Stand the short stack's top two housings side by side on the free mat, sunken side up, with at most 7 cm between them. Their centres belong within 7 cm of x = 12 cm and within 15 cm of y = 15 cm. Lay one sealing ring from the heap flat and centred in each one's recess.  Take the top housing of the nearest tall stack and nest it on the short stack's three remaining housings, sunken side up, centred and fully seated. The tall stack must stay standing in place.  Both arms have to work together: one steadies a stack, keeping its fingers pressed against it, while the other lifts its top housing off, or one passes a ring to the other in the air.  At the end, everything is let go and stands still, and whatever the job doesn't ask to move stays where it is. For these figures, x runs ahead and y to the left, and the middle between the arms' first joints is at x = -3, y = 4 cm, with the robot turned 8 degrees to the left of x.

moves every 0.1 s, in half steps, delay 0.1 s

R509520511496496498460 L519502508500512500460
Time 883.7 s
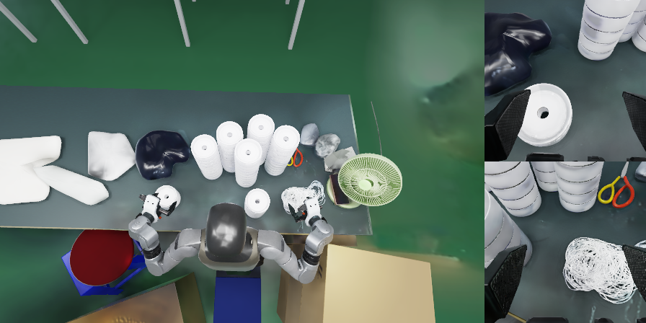C571 R565744292470558576594507532083e563736226 L429744298535557575591498459082e427742234

R518540524493490493460 L539506515500526500460
R534580547485482487460 L582508527500552502460
R545608564478474480467 L614512533500572502476
R546626574472470476479 L640510528498586502488e461474557
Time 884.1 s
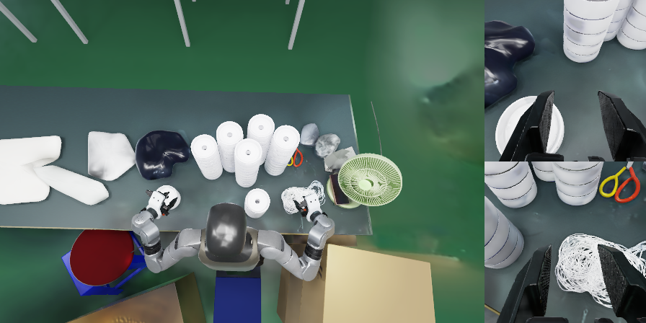C571 R568752298466563570592506539032e565736230 L437745302548557567582499442034e425742238

R542632572466470473491 L649512516496590502500e462466571
R530618551472478480500 L655506499496590500500
R522602528477484484500 L654500487498586498500
R511570507489492491500 L649498468496584500500
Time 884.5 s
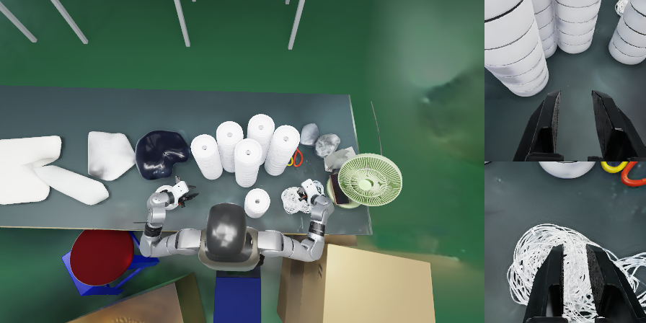C571 R574773310466577553585502552018e571735245 L463745305574558533541501409027e420737252

R504542502496494496500 L644498456494580502500
R500516502 L639496441492576501500
R502500506 L634496431492572503500
R501492508 L625492420492566505500
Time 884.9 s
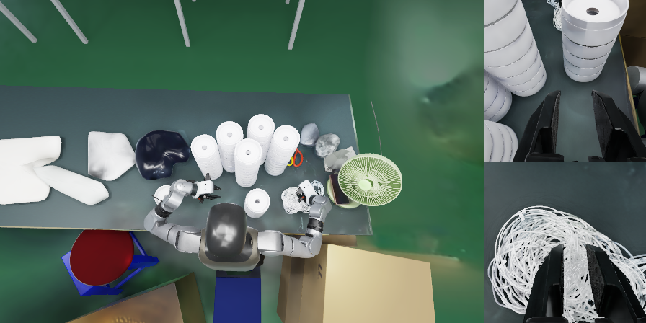C571 R575781309465580548584503555018e570737248 L488742299582557496494502400027e424735274

R501490508 L615490417494560505500
R499490508 L584492431496544506500
R499490510 L558494449498532506500
R499492508 L528498476500514506500
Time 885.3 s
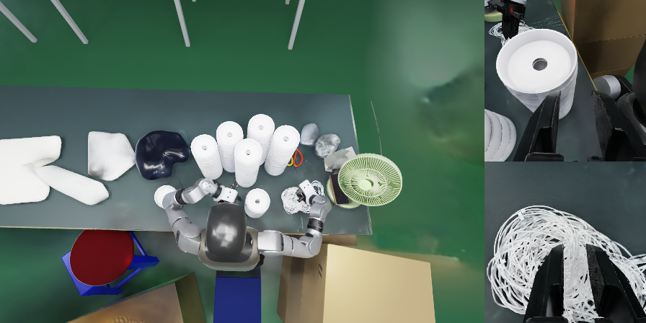C571 R575781310465580548584503555018e570737248 L507739286575558468460500408027e438734291

R500492506 L513498491500506502500
R502494504 Le496490504
R502496502 L504494502e496490504
L502494500
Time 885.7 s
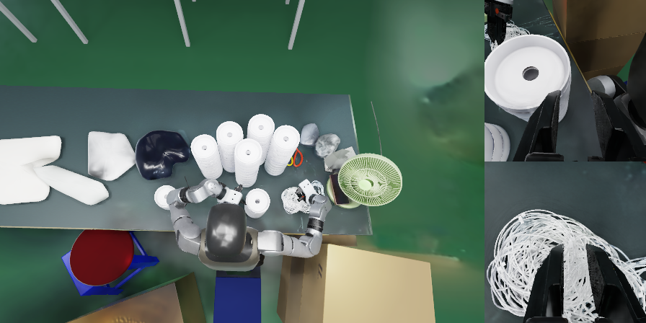C571 R575780310465580549583502555018e570737248 L509740284572560464457498410027e441733293

L504492500
L502494502
L502494502
L502496502
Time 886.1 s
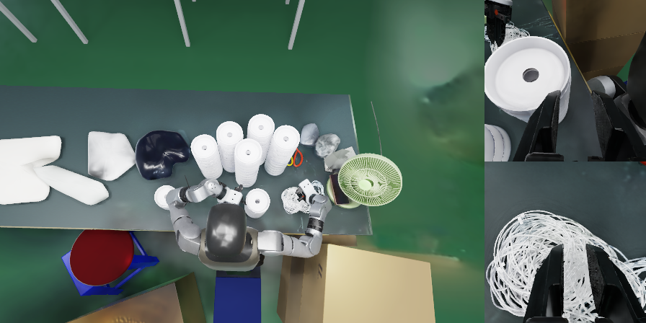C571 R575780310466580549583502555018e570737248 L509740284572559464456499410027e441732294

hold
hold
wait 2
R502510498 L520502496500498500500
R504520496 L543506489500494500500
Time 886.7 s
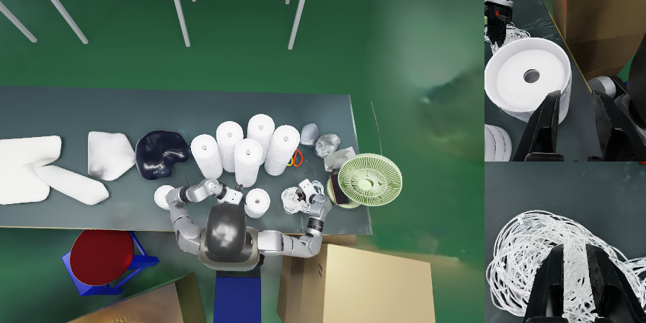C571 R575780311466580550583501556018e570737248 L510739284572559465456500410027e442732294

R502528496 L558524483500492502500
R498530496 L560542483500488506500
R496524498 L537550491500492506500
R496520498 L514552501500494506500e487510491
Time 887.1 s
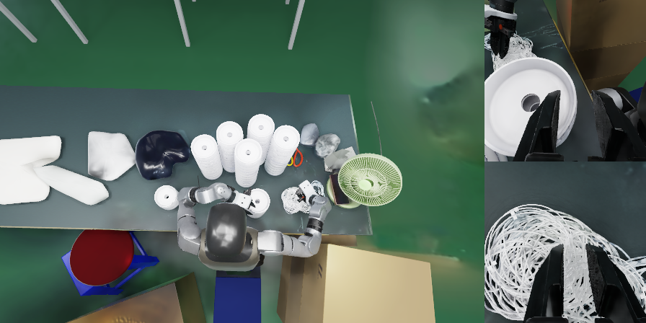C571 R576783310466580550583501555018e569738248 L520742281574558467459500409027e451735295

R496514498 L500536506e472500494
R496510498 L500516494
R496506500 L503504488
R496506500 L501504492
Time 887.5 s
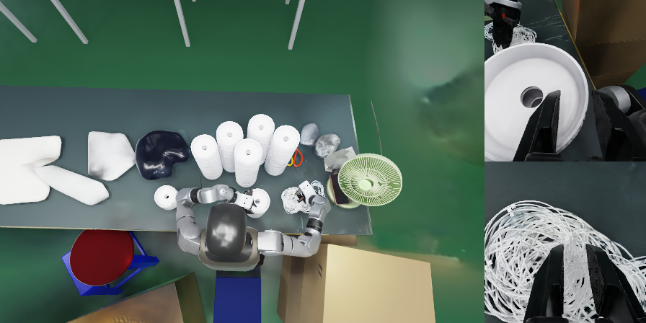C571 R576784310466580550583501555018e569738248 L520747283574560470463500407027e449736295

R496506498 L501504492
R498504498 L500504494
L500502496
L498502496
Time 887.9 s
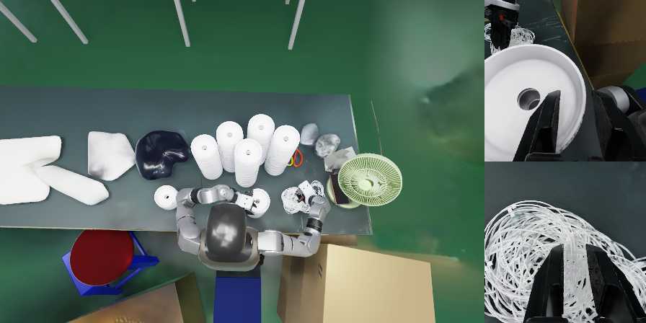C571 R576785310466580550583501556018e569738249 L520747282574560469462499407027e450736294

hold
hold
hold
hold
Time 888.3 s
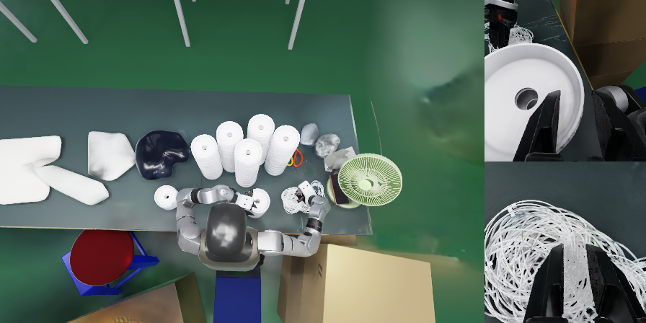C571 R575785310466580549583501556018e569738249 L520747282574560469462499408027e450737294

hold
R500500500500502500494 L502500498500500500484
R500500500500502500494 L502500498500500500484
R498500500500502500485 L502500498500500500480
R500498500500500500488 L500500500500500500488
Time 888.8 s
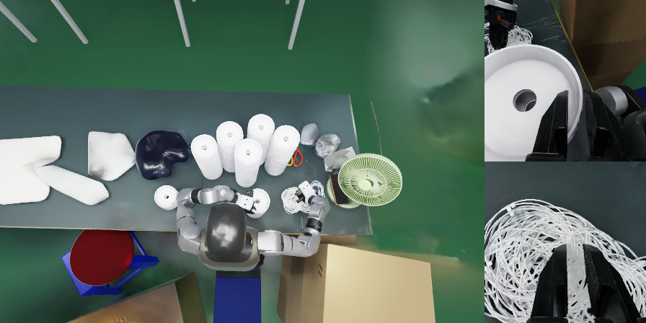C571 R576785310466580549584502555008e569739249 L521747281574560468461499408009e450737294

R500498500 L500500500500500500495
L500500500502500500495
R502494500 L500492500500500500495e493484507
R502488502 L500486500e495480512
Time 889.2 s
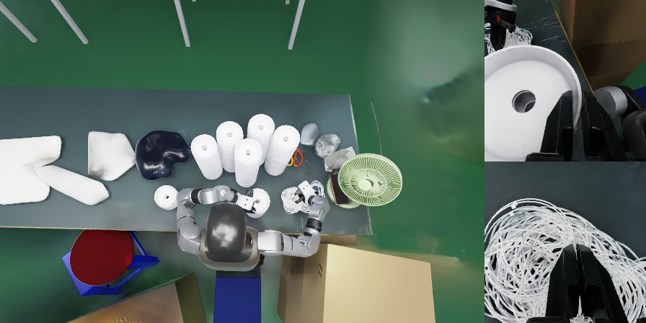C571 R575785310466580549584502555001e569738248 L521747281574560469461499408005e450736295

R502460502 L500472498
R502434502 L502462500
R498420502 L477454514500494496495
R496420504 L452452526499490492495
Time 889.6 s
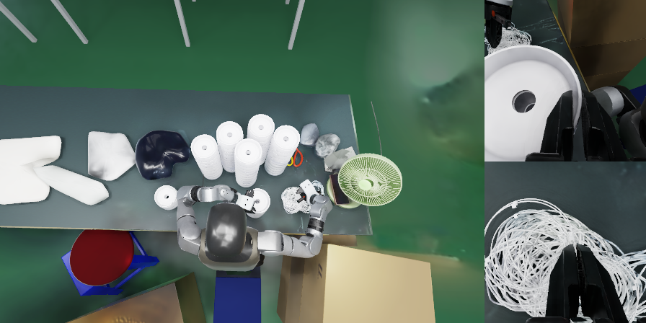C571 R577779310468581549584500554001e571736248 L520743281573560468461499408005e449733296

R496446502 L410466543499484490495e379474460
R496472502 L386476547497484486495e352478420
R496492502 L378498546499478484495
R500496502 L390510541505476482495
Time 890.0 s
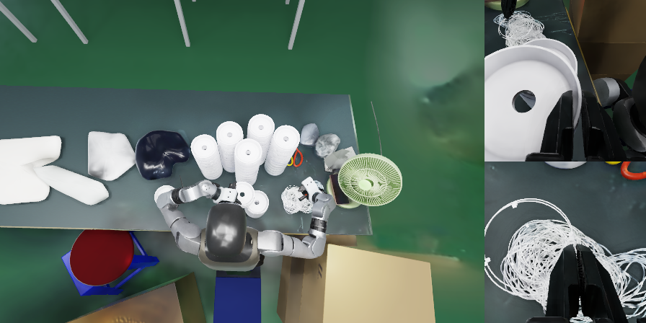C571 R576771310467581550584501554001e572733247 L503741288578557474473494404005e432730287

R500496500 L402532542513468491495
R500496500 L412544541516464497495
R500496500 L416566541518456503495
L415584539517450507495
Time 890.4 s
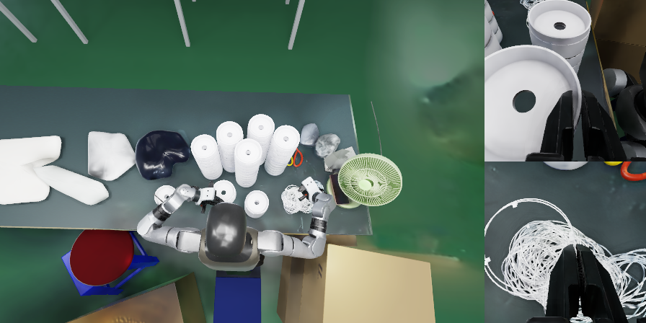C571 R576770310467580550584501554001e572733247 L486750292584553490493492401005e418731264

L413598539515446511495
L413604539513446513495
L431594530511458513495
L450582520507472511495
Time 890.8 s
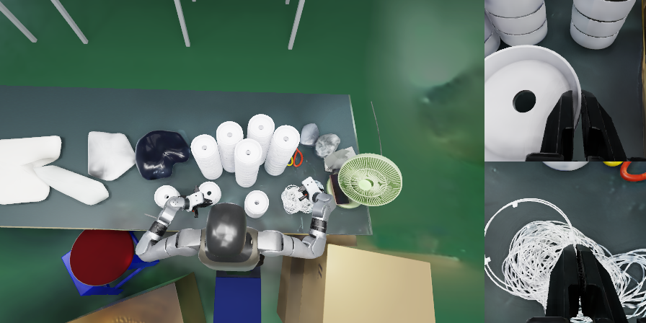C571 R576770310467580550584501554001e572732247 L472768296580557518525496403005e418734246

L475560506503490506496
L490548495
L497530494
L500520494
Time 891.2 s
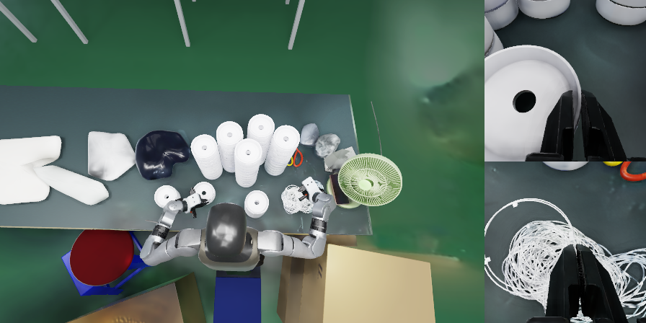C571 R576770310467580550584501554001e572732247 L468777299577558527534499406005e421738243

L500512494
L500506494
L500502494
L500502494
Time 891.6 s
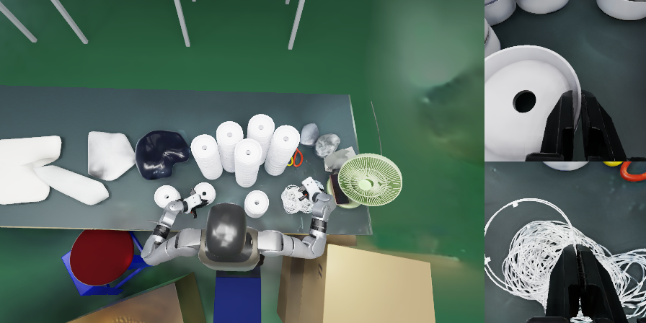C571 R576770310467580550584501554001e572732247 L468779299577558527534499406005e421739243

L500502494
L500502494
L500502494
hold
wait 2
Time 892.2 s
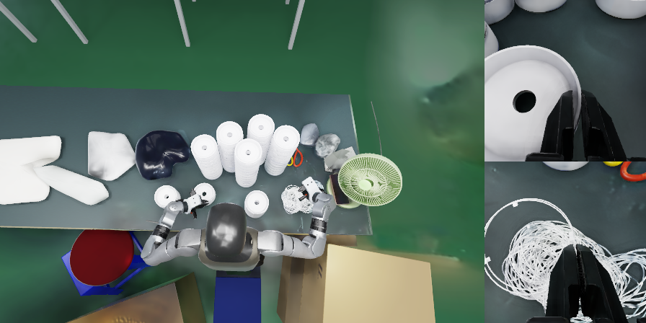C571 R576770310467580550584501554001e572733247 L468779298577559526533499406005e421739243

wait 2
R500520500 L500502500
R500540502 L500504500
R500564500 L500504500500498500521
R502576498 L498502502500498500522
R502564496 L498482502500498500516
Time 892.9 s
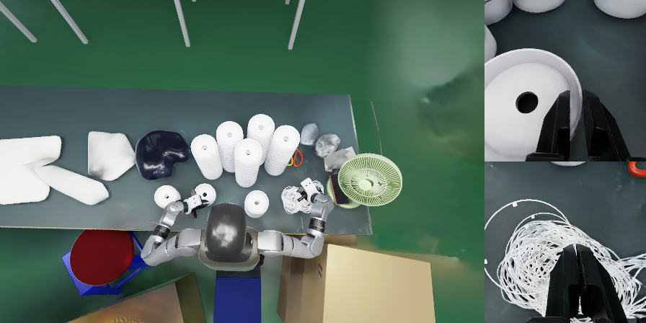C571 R575776311465579550584502555001e571735247 L468780298577559526533499406016e421738243

R502550496 L498462502
R502534496 L522436500500518500500
R500526498 L546420498500536496500
R500516498 L581416487500558496500
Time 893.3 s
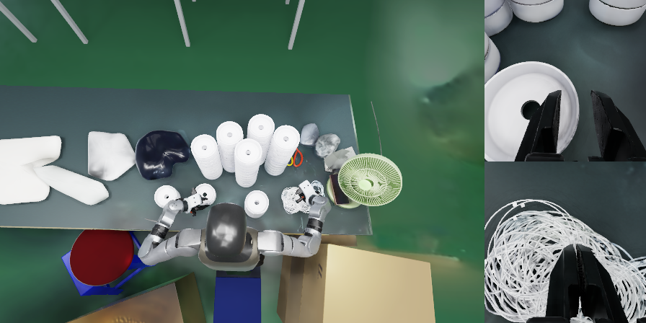C571 R575783310466579550584502554001e569738248 L470773298577560522527501404025e420736246

R498512498 L602422474497570494500
R498508498498500498517 L618432456492568497500
R498506498498500498517 L621438446488560501500
R498506498498498500512 L622444436486548505500
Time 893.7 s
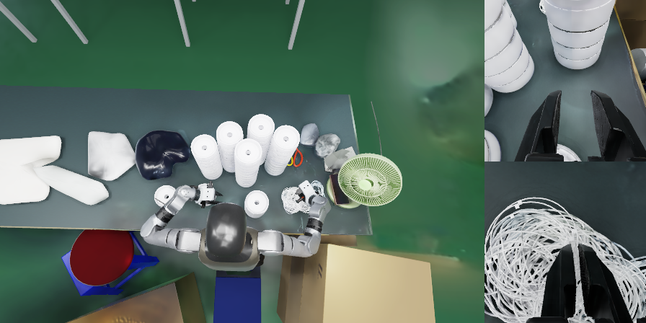C571 R576784310466580550584501554010e569738248 L488757296582557493487506401025e421736266

R498506498 L618446437487542509500
R498506498 L588464449487528511500
L561476463489518511500
L528494482491506509500
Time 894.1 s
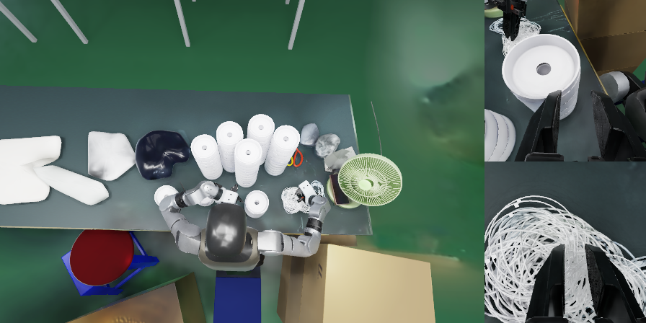C571 R576785310466580550584501555016e569738249 L508746287576558470462503408025e435736287

L512498495496502506500
L502502504
L504498504
L503496506
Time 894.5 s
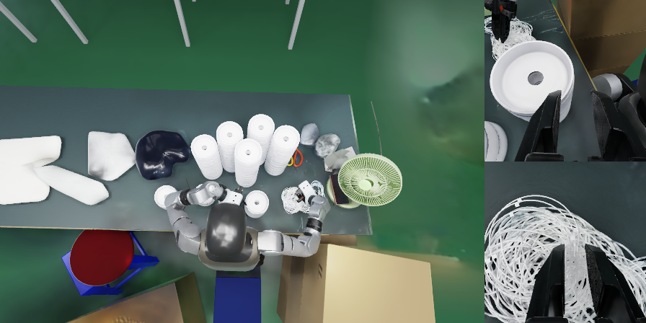C571 R576785310466580550584501555016e569739249 L510746285573560467460500409025e439735291

L503496506
L502498504
hold
hold
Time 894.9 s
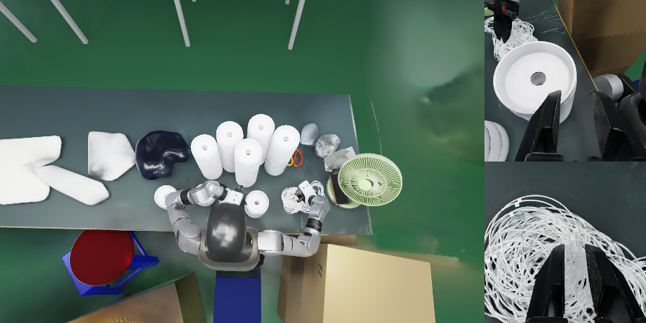C571 R576785310466580550584501555016e569739249 L510746285574560468460499408025e440735291

hold
R500498500500500500495 L519506492
R500498500500500500495 L540514483
R502498500500500500485 L552534478
R502498500500500500488 L552550480500496502500
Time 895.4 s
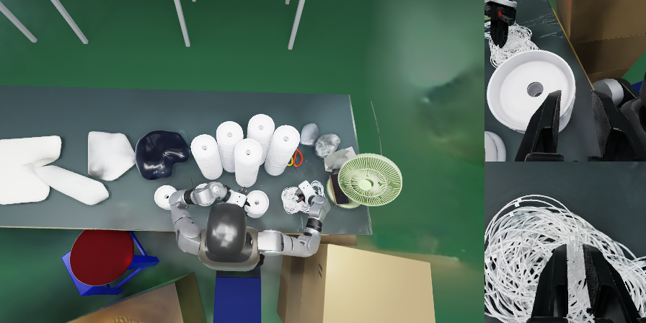C571 R576785310466580550584501555008e569739249 L515747283574559466459499409025e443737292

L533554493
R500498502 L514548499
R500492502 L504530504
R500486502 L502512502
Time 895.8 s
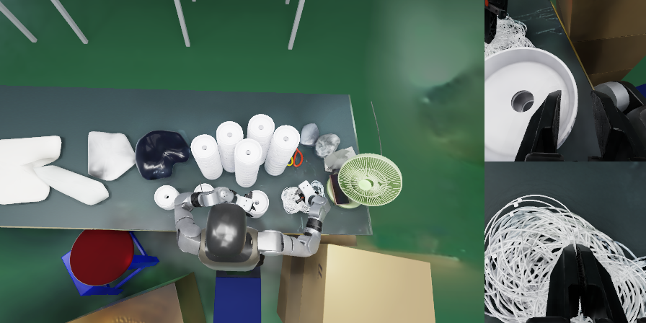C571 R576785310466580549584502555001e569738248 L520755281573559467460497408025e447741291

R500460500
R502436500
R500420502
R496418506
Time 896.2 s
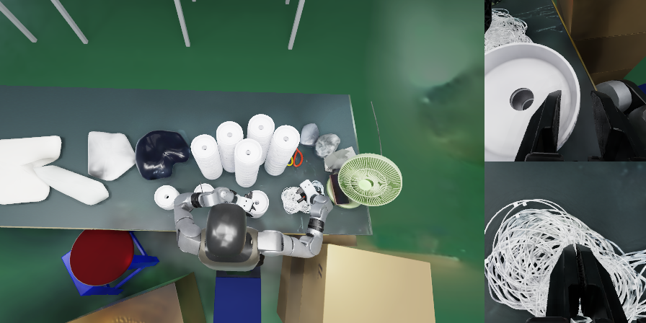C571 R576778310467581549583501555001e571736248 L520756281573560467460498408025e447741290

R496446504
R496474502
R498492500
R498496500
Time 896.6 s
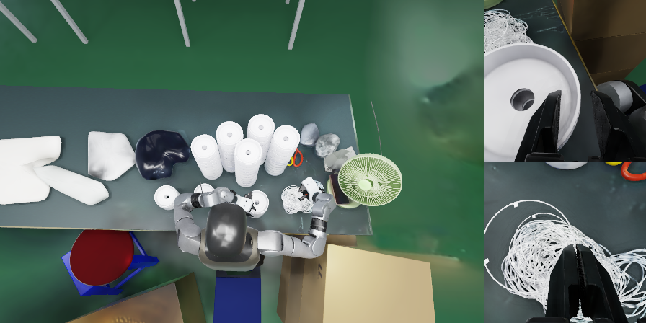C571 R576770310467581549584501555001e572732247 L520756281574559467461498408025e446741290

R500496502
R500496502
hold
hold
hold
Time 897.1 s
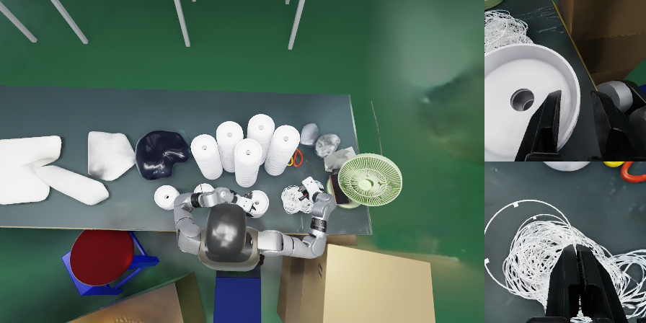C571 R576770310466580549584501555001e572732247 L520756281574559467460499408025e446741290

hold
hold
L502500500500500500485
L502500502500500500485
L502500500500500500480
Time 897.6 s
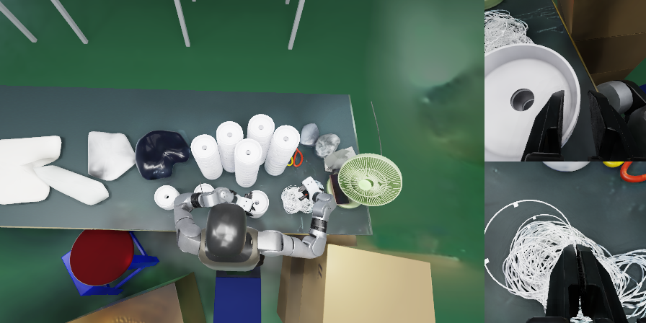C571 R576770310467580550584501555001e572732247 L520756281574559468461499408016e446741290

L502500500500500500488
hold
hold
L500494502
L500488502
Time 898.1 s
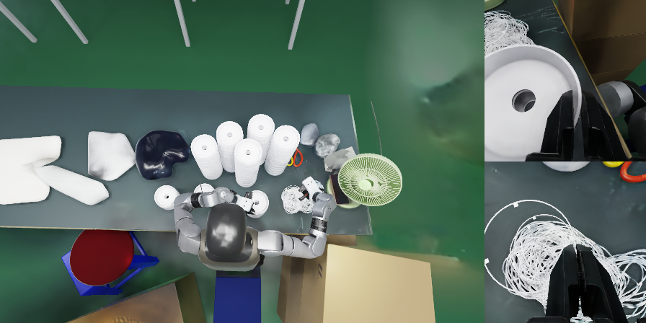C571 R576770310467580550584501555001e572732247 L520756281574559468461499408005e447741290

L498472502
L500458502
L475450512
L448448520498500494496
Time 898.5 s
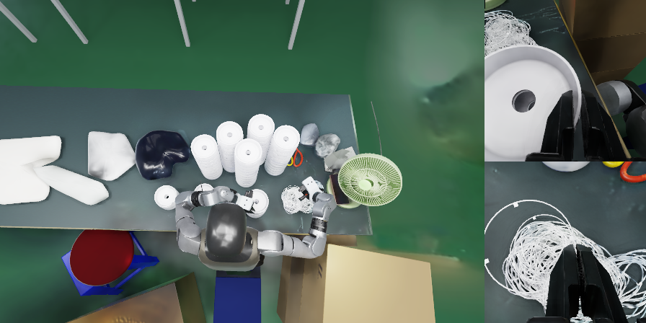C571 R576770310467580550584501555001e572732247 L520752282573561469461499408005e446739291

L405462538499496492496
L382470546497498486496
L386516545501478488496
L408550543509462489496
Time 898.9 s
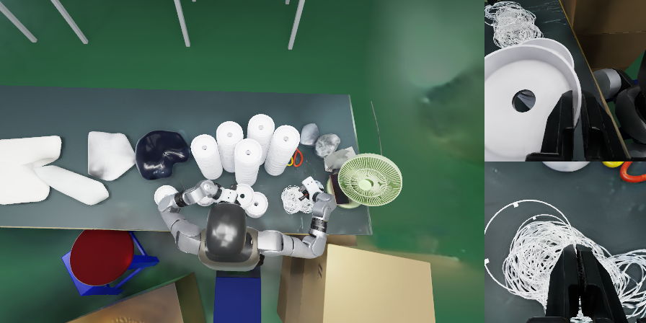C571 R576770310467580550584501555001e572732247 L502750288575558470466494406005e432736284

L452594526512442497496
L485614515516434503496
L505604508514448503496
L506588502510466503496
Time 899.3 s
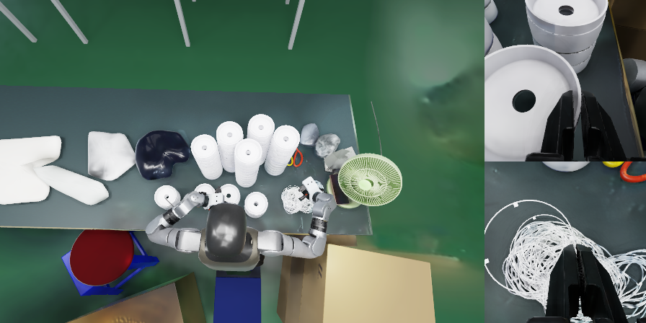C571 R576770310467580550584501555001e572732247 L493767291581558497500495400005e423741263

L504560502508486503496
L502544496
L502524496
L503516492
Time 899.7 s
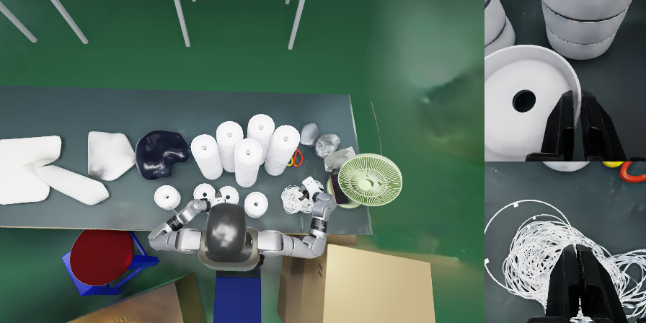C571 R576770310467580550584501555001e572732247 L494778292580560509511500401005e424744257

L503506492
L503502492
L503498492
L505498492
